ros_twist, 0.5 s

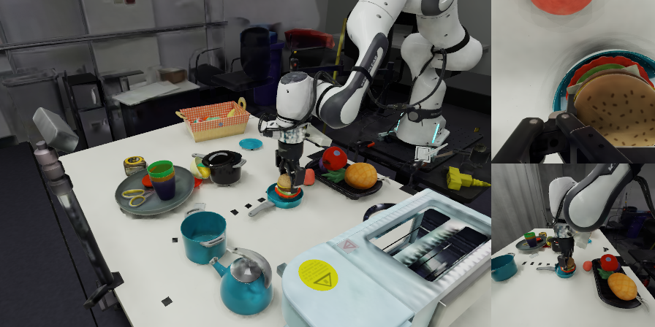R 630 -64 45, -3 -1 -100, 25 97 -2, 65. Camera 1254 546 622, -52 -69 -50, -80 60 -1

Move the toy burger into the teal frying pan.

twist: {linear: {x: 0.001, y: 0.001, z: 0.000}, angular: {x: 0.00, y: 0.00, z: 0.00}}
gripper: {position: 0.025}
